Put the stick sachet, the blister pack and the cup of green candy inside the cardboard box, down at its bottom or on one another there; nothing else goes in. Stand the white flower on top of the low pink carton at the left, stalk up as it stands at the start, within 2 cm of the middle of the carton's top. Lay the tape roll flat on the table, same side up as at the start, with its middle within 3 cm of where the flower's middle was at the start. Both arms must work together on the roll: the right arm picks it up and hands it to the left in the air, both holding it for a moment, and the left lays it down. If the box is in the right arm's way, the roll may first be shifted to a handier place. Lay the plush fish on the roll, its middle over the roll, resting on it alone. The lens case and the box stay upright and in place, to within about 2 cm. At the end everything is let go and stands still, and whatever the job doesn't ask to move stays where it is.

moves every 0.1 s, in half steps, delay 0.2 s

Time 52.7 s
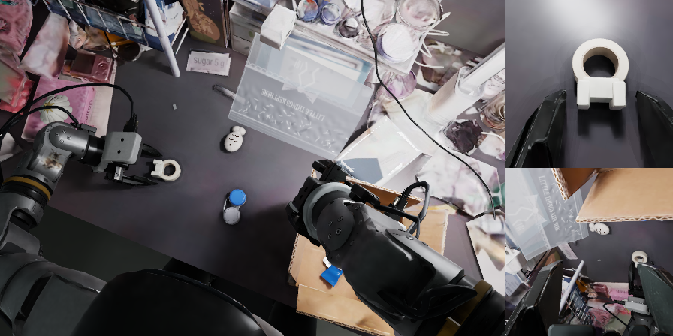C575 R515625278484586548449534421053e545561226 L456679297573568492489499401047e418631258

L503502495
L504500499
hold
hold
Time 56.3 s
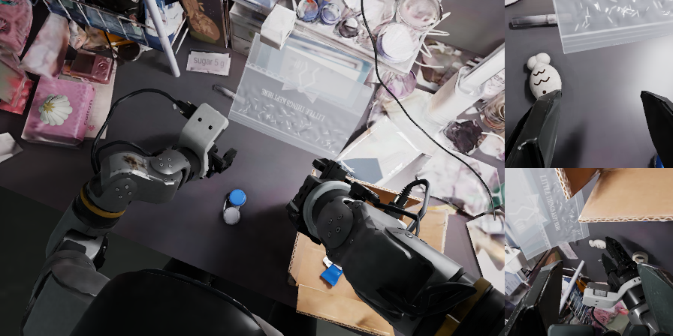C575 R515625278484586548449534421053e545561226 L486666306542572555580499440054e435644260

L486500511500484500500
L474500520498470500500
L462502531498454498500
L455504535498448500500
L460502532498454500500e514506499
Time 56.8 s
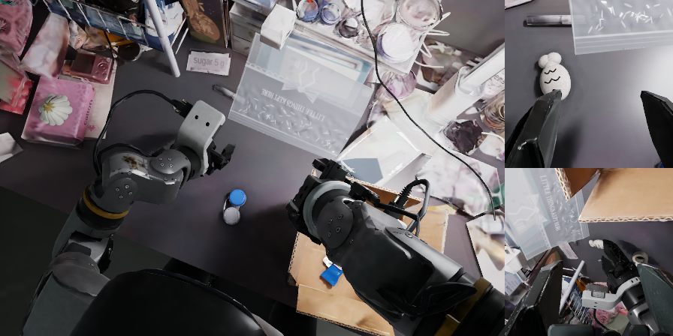C575 R515625278484586548449534421053e545561226 L484665309536572560586499450054e437646259

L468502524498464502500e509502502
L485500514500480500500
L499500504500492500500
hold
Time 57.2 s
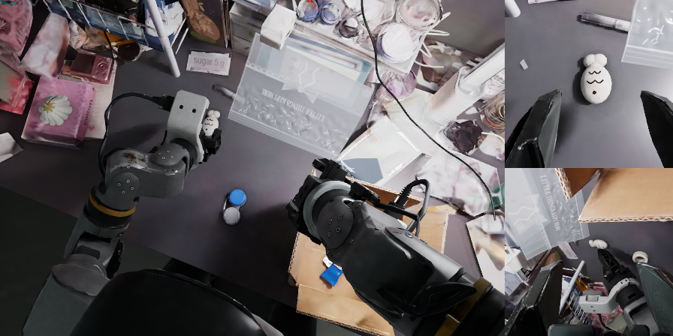C575 R515625278484586548449534421053e545561226 L477666314518572566596500473054e440647258

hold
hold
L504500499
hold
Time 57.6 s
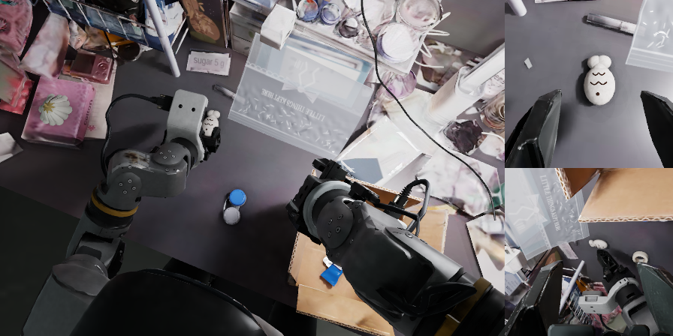C575 R515625278484586548449534421053e545561226 L477666314517572567597500476054e440647258

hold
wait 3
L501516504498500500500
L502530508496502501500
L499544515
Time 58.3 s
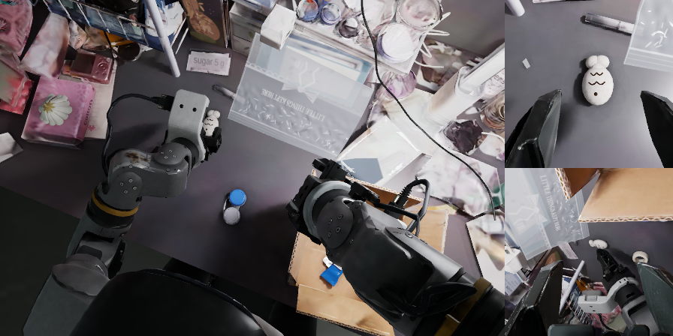C575 R515625278484586548449534421053e545561226 L477666314517572567597500475054e441647258

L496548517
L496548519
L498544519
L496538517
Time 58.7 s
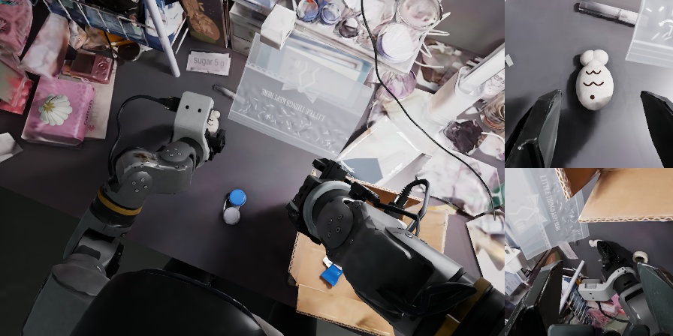C575 R515625278484586548449534421053e545561226 L478672315519574565597498474054e440647258

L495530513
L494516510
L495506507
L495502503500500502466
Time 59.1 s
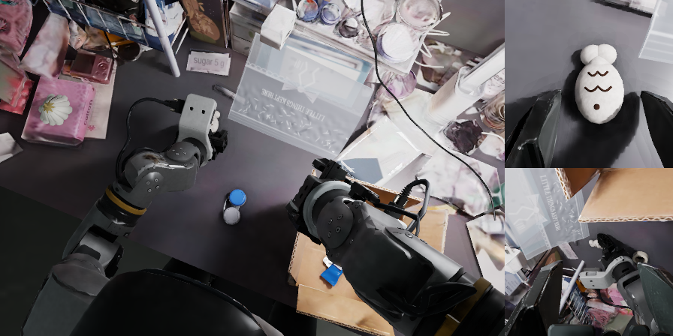C575 R515625278484586548449534421053e545561226 L479679318518574564597499475054e440647258

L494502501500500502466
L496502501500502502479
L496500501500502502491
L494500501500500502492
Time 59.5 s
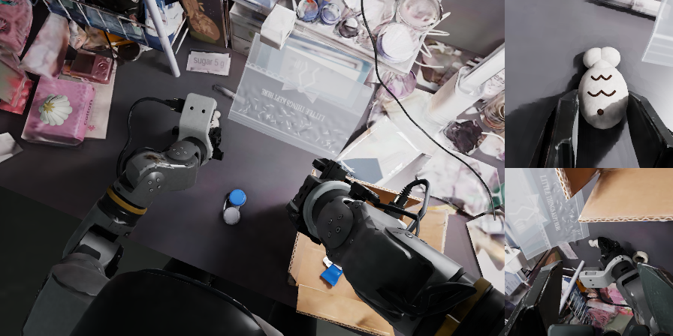C575 R515625278484586548449534421053e545561226 L479680318518574565597499475029e440647258

L494500501500500502492
L496490501
L496480501
L498482500
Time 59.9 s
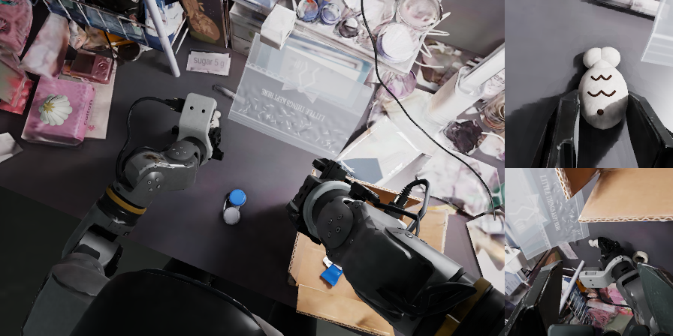C575 R515625278484586548449534421053e545561226 L479680318518574565597499474029e439647258

L506484501
L505490503
L505492503
L505492503
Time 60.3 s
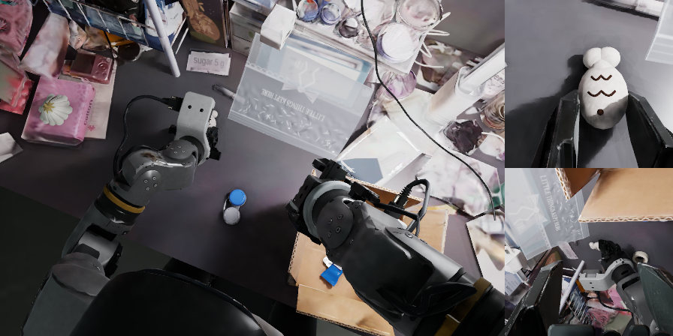C575 R515625278484586548449534421053e545561226 L477678318517574565597501474029e439647259

L507492503
L505494503
L502496502
hold
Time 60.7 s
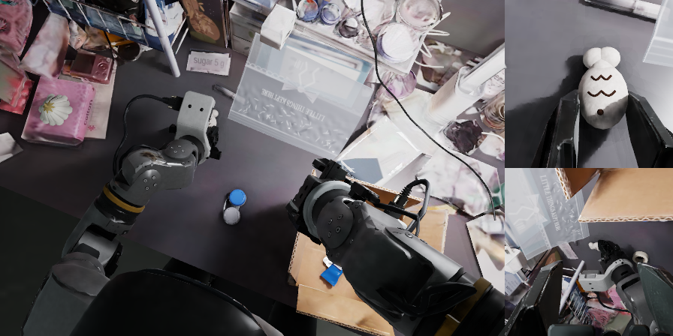C575 R515625278484586548449534421053e545561226 L478678318517574565597500474029e439647259

hold
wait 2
L490466492503506497490
L478432486505510497490
L443448445503522497490
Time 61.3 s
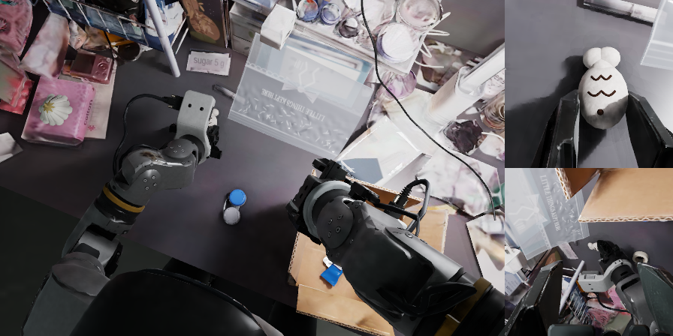C575 R515625278484586548449534421053e545561226 L478676318518574565596500474028e438646258

L414482411500530498490
L414490392498534500490
L438470399502532498490
L467490436503522497490
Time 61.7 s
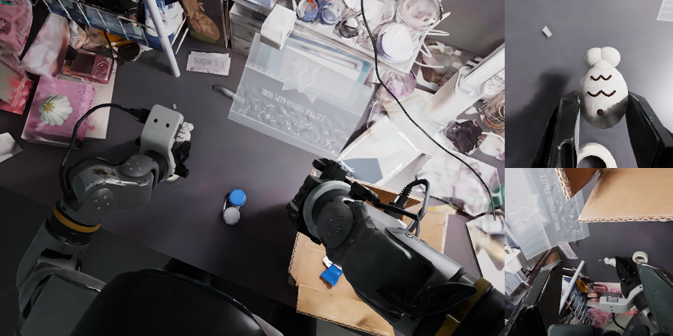C575 R515625278484586548449534421053e545561226 L467672309523574563594500465028e427643252

L485520469506512501490
L496532499506504501490
L494540499
L490530500499498504517
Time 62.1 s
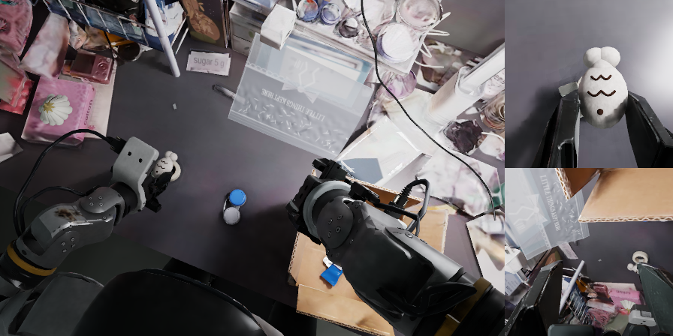C575 R515625278484586548449534421053e545561226 L460671295535573558587498450028e415634237

L491520498498498502517
L491512498498498502511
L491510496
L491510496
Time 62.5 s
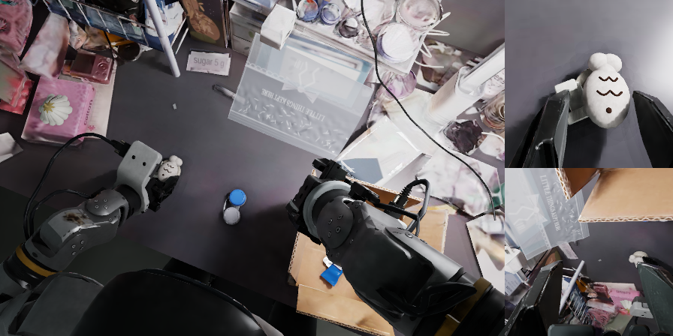C575 R515625278484586548449534421053e545561226 L460675296535573559586498450042e415634236

L491510496
L491508496
L493506497
L495504497
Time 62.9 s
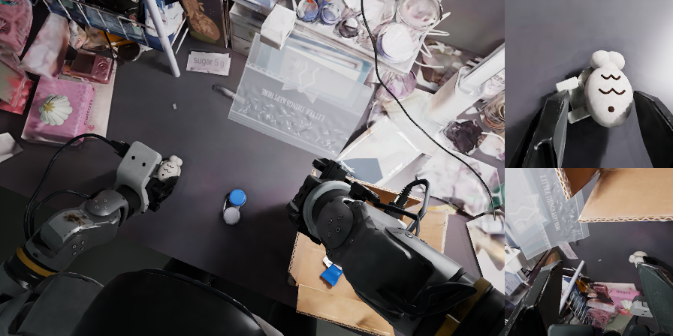C575 R515625278484586548449534421053e545561226 L460675296535573559587499450043e416634236

L496504499
L496504499
L498502498
L498502498
L498502498
L498502498
hold
L492476492496500501500
L486450483494500499500
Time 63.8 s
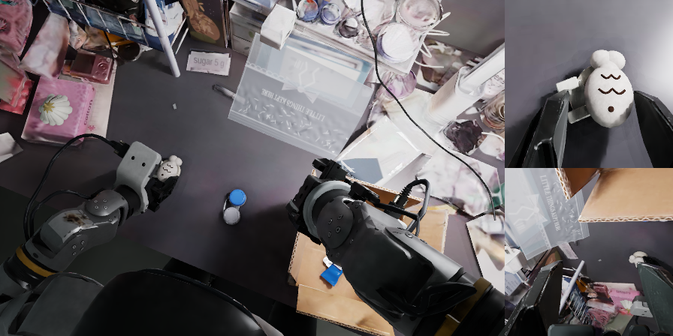C575 R515625278484586548449534421053e545561226 L459675296535573559587499450043e415634236

L487424480492504492500
L494408493495508487500
L499416488495508487500
L509426477497508488500
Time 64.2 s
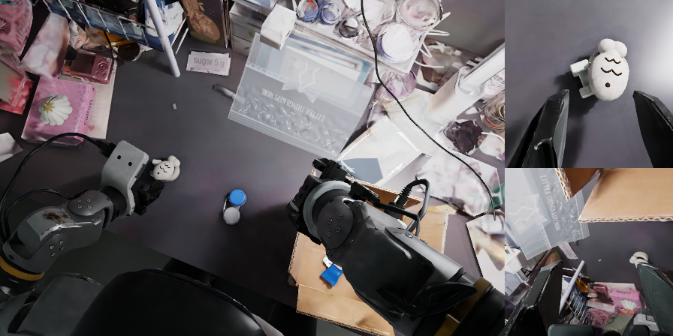C575 R515625278484586548449534421053e545561226 L454669292533577554587498451043e413630235

L512452481500504490500
L513470495503504493500
L511484504503502493500
L511490502503502495500
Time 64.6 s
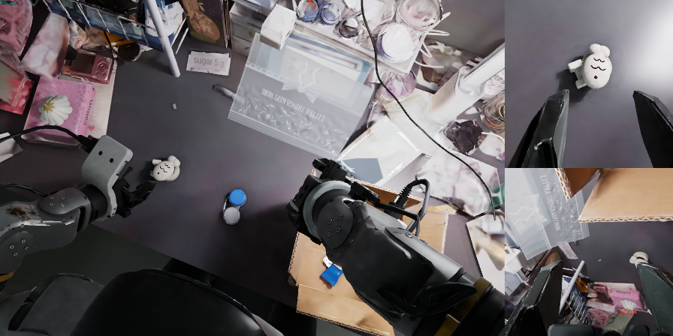C575 R515625278484586548449534421053e545561226 L454659289537578551585493448043e409624235

L509492504503500495500
L509492504503500495500
L507494503
L504496501
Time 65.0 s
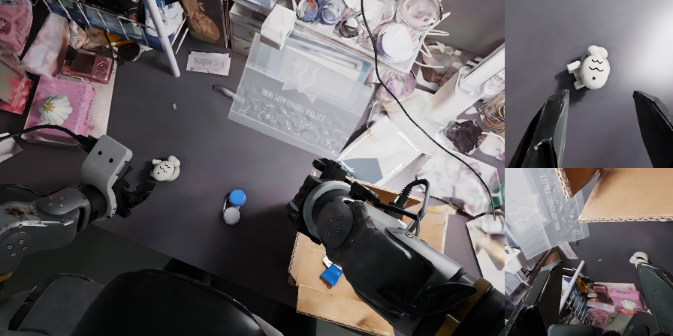C575 R515625278484586548449534421053e545561226 L454658289537577551585493448043e409624235

L504496501
hold
hold
hold
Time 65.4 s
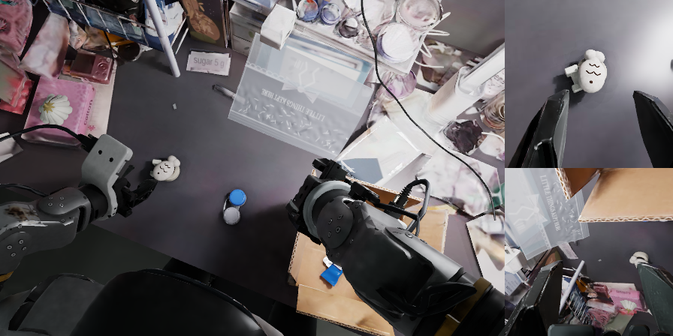C575 R515625278484586548449534421053e545561226 L455658289539577552585492448043e409624235

hold
hold
hold
hold
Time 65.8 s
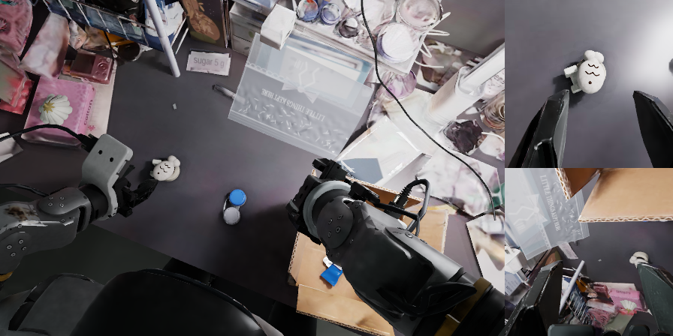C575 R515625278484586548449534421053e545561226 L455657290539576552585492448043e409624235

hold
hold
hold
hold
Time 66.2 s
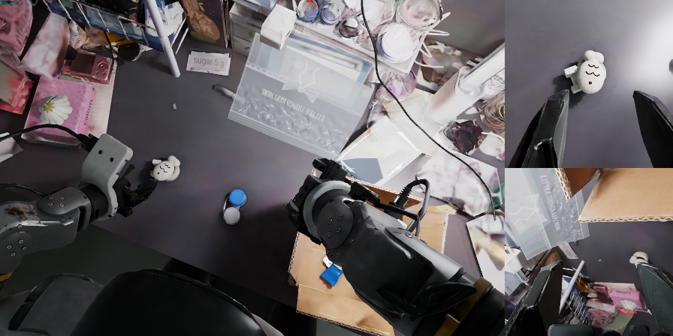C575 R515625278484586548449534421053e545561226 L455657290539576552585492448043e409624235

hold
hold
hold
hold
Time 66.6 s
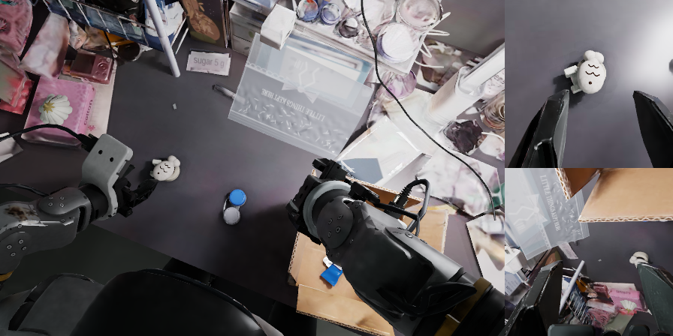C575 R515625278484586548449534421053e545561226 L455657290539576552585492448043e409624235

done
